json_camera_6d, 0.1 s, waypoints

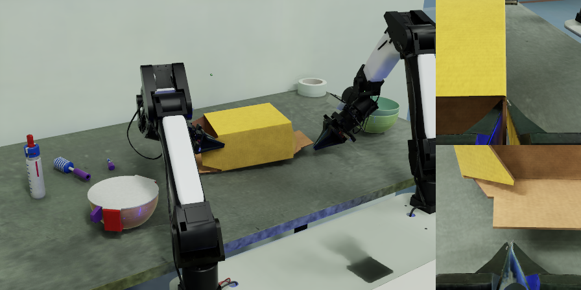R 277 4 1458, -75 65 8, -22 -36 91, 0. L 5 -1 1334, 92 23 31, 22 35 -91, 3. Camera 592, 0 -92 -38
{"right": {"position": [0.277, 0.004, 1.458], "rotation": [-0.622, -0.666, -0.413, -0.218, -0.359, 0.907], "gripper": 0.000}, "left": {"position": [0.005, -0.001, 1.334], "rotation": [0.318, -0.909, -0.271, 0.217, 0.348, -0.912], "gripper": 0.003}}

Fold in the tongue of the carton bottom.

{"right": {"position": [0.259, 0.005, 1.455], "rotation": [-0.631, -0.657, -0.412, -0.211, -0.366, 0.907], "gripper": 0.000}, "left": {"position": [0.001, 0.002, 1.336], "rotation": [0.324, -0.908, -0.264, 0.225, 0.345, -0.911], "gripper": 0.000}}
